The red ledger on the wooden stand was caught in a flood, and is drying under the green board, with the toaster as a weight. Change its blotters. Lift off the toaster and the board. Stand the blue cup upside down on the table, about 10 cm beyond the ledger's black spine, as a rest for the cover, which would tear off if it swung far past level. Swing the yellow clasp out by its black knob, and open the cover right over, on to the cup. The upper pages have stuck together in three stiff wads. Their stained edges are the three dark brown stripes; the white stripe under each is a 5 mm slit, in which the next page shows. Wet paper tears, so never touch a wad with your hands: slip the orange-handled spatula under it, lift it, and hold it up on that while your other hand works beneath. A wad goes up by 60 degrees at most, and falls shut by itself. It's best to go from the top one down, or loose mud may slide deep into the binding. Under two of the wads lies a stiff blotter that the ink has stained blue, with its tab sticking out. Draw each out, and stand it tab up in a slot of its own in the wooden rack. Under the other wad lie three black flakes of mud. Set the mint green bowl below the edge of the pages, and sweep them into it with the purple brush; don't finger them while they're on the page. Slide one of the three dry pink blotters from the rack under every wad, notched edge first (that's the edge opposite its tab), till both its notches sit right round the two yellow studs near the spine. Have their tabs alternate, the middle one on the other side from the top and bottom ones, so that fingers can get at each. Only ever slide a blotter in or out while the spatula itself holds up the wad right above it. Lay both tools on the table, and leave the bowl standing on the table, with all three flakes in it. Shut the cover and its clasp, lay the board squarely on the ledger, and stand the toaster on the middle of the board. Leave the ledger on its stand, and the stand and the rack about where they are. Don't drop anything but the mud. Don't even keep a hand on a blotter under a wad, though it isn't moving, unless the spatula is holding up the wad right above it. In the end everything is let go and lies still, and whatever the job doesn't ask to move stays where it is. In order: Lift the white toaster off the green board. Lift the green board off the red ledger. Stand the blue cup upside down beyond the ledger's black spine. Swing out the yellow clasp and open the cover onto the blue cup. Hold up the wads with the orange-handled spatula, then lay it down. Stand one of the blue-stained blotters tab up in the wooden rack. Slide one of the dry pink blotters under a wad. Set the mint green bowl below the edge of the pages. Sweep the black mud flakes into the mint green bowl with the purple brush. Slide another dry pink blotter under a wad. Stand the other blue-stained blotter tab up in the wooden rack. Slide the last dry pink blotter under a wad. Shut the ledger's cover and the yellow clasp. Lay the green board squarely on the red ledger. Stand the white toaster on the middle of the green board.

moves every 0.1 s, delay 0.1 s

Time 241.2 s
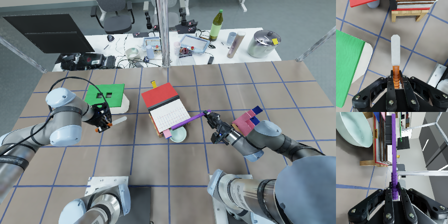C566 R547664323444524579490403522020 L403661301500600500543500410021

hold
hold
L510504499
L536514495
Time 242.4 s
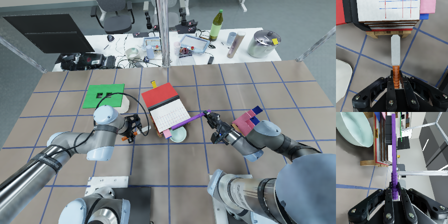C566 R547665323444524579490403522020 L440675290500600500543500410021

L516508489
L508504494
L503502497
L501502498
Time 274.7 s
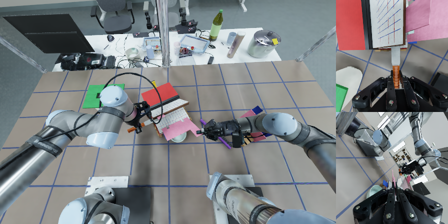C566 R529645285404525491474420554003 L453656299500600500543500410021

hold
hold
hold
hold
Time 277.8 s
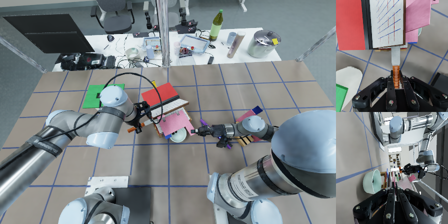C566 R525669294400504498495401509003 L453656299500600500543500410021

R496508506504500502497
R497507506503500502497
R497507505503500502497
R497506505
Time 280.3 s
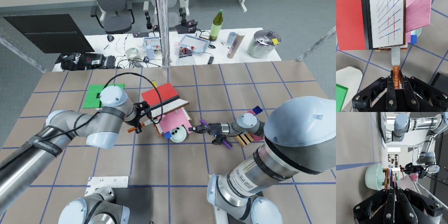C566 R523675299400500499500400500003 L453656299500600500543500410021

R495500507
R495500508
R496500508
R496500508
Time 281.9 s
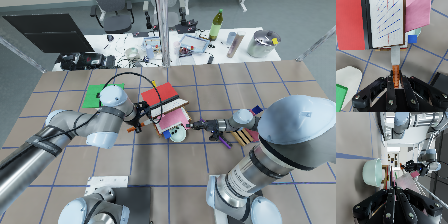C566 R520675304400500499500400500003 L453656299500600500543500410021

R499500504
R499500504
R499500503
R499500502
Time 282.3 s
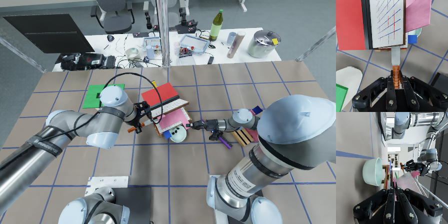C566 R520675305400500499500400500003 L453656299500600500543500410021

hold
hold
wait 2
R500500500500500500518
R500500500500500500518
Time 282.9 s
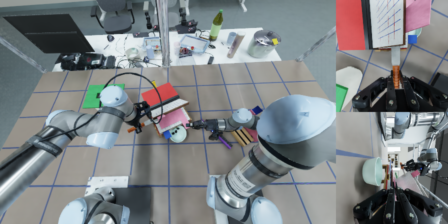C566 R520675306400500499500400500003 L453656299500600500543500410021

R500500500500500500518
R500500500500500500518
R500500500500500500506
hold
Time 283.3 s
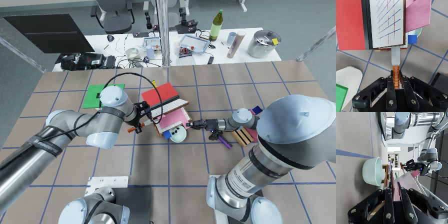C566 R519675306400500499500400500021 L453656299500600500543500410021

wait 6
R506500500 L501503498
R512500500 L502506496
R518500500 L503509494500500499490
R522500500 L504511492
R524500500 L504511491
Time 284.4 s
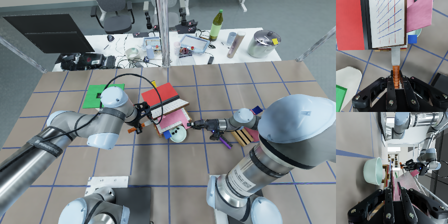C566 R522675306400500499500400500021 L453657298500600500543500410021

R525500500 L504511491501500499490
R523500500 L504510491
R518495497 L503511492
R513490494 L503512492
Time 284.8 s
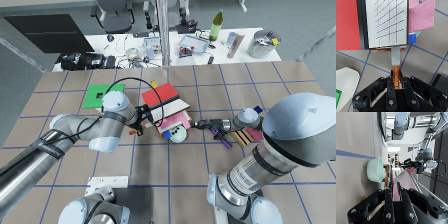C566 R527675306400500499500400500021 L454660296501600500543500410021

R509485491500501500500 L502513492
R507482488 L502513492
R505480487 L502513492
R505480486499502500500 L502513492
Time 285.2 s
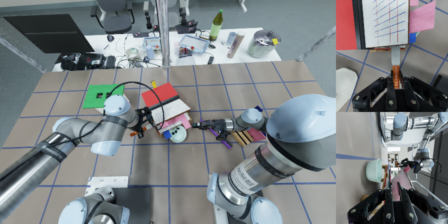C566 R530672304400500499500400500021 L454663294501600501543500410021

R504483489 L501511493
R499483493499503500500 L500511494
R494483498498504500500 L499511494
R490483501498505501500 L498512494
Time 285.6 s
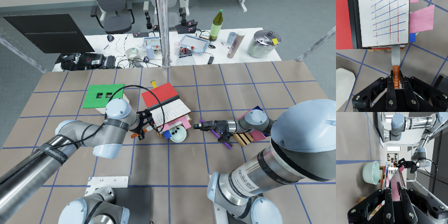C566 R531668301400500501500400501021 L455665293501600501543500410021

R487482504497506501500 L497512494
R485482505497506501500 L496513494
R484481505497506501500 L496513494
R484481506497506501500 L495513494
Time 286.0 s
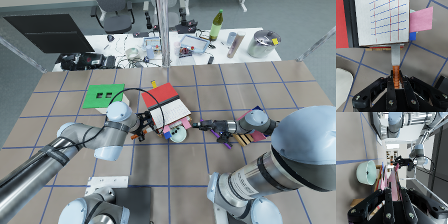C566 R528664302400499505501400503021 L454668291501600501543500410021

R487485504498505501500 L496511495
R487485504498505500500 L497511496
R487484504497506500500 L497512496
R486483504497507500500 L497514497
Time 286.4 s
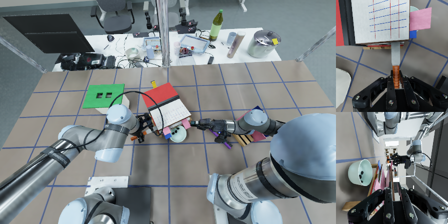C566 R524660304400499510502400505021 L453671290501600501543500410021

R485482504496507501500 L497515497
R484482504496507501500 L496516497
R484482504496508501500 L496516497
R483482504497508501500 L496516497
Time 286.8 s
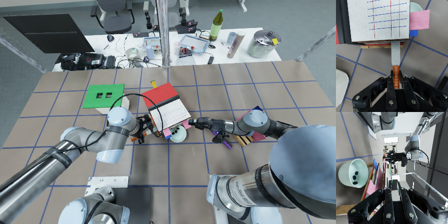C566 R521656305401499516502400508021 L452674289501600501543500410021

R483481503496508500500 L494512496
R483481502496509500500 L492508495
R483481501496509500500 L489505494
R483481501495510500500 L488503494
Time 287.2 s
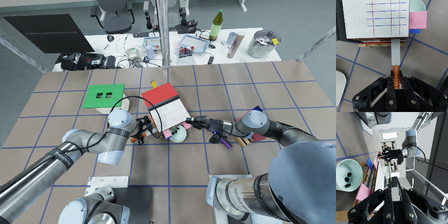C566 R517651306403499522503401511021 L451677289501600501543500410021

R484482500495510500500 L487501493
R486484500496509500500 L488501494
R486485499495510500500 L490503495
R486485498495510500500 L491506495
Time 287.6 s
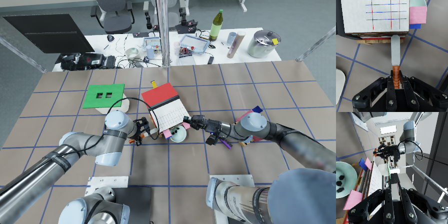C566 R513647306405500530504401514021 L448678287501600501543500410021

R486485497495511500500 L493508496
R487486496495510500500 L494510497
R488487496495510500500 L495510497
R491491496496507500500 L496508498
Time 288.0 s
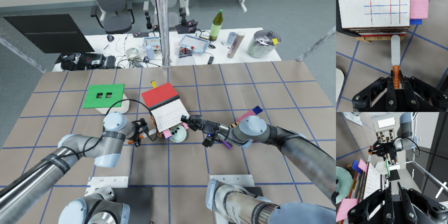C566 R510643306408501538506402518021 L446679286501600501543500410021

R492492495496508500500 L497506498
R493493494496508499500 L498504499
R493494493495508499500 L499502499
R494494493495508499500
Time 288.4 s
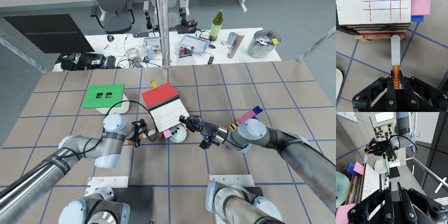C566 R508641305410503544507402521021 L446681286501600501543500410021

R494495493496508499500
R495495493496508499500
R496496494497507499500
R497497494497506499500
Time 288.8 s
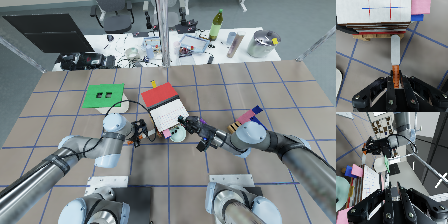C566 R507640303414506550508403524021 L445681286501600501543500410021

R498498494497505500500
R498499494497505500500
R499499494498505500500
R499500494498504499500
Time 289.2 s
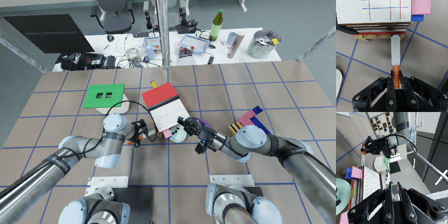C566 R506639302416507554508404526021 L445681286502600501543500410021

R499500494498504499500
R499500495498504499500
R499500495498504499500
R500500495498503499500
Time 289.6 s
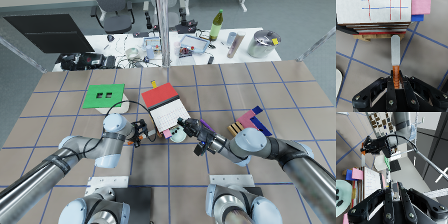C566 R506639301418509557509404527021 L445681286502600501543500410021

R500500495498503500500
R500500495498503500500
R499500495499503500500
R499500495498503500500
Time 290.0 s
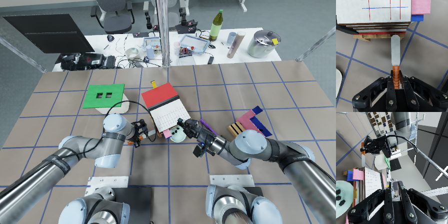C566 R506639300420510559509405529021 L445681286501600501543500410021

R499500495498503499500
R499500496498503499500
R500500496
R500500497
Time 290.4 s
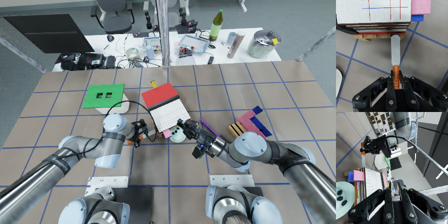C566 R506639299421511561510405530021 L445681286502600501543500410021

hold
hold
R499501499
R497503500500501500500
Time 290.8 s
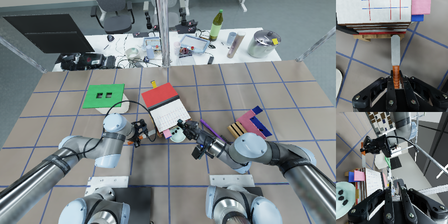C566 R506639299422512561509405530021 L445681286502600501543500410021

R495506501499503499500
R492509502498504498500
R489513502496506497500
R486517501495507496500
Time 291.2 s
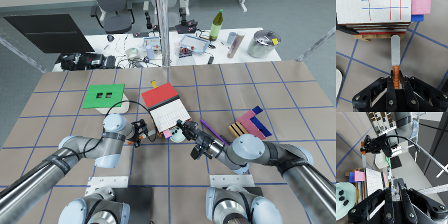C566 R504640299423513563509405531021 L445681286502600501543500410021

R484521500495508495500
R483524498494509493500
R482527496494510492500
R482529493494511491500
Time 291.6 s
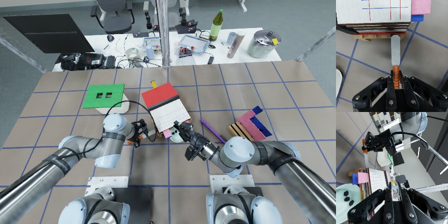C566 R501645298428519567507406534021 L445681286502600501543500410021

R483530489495512490500
R485530485496513489500
R487530481497513488500
R490528477498513487500
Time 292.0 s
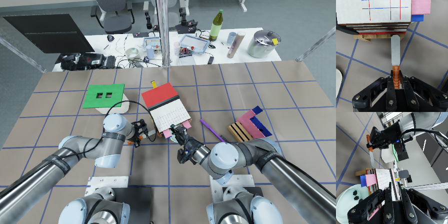C566 R497652296437528573503408538021 L445681286502600501543500410021

R493526474499513487500
R496523471500512487500
R499519470501512487500
R502516469502511487500
